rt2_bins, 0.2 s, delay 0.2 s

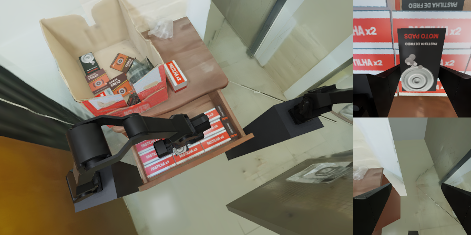R 352 -397 285, 77 2 -64, 1 -100 -1, 86. L 52 72 -78, 0 0 -100, 10 -99 0, 58. Camera -72 121 647, 31 -10 -95, -31 -95 0

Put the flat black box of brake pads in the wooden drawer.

0 128 128 128 128 128 128 0 128 129 127 129 128 128 25
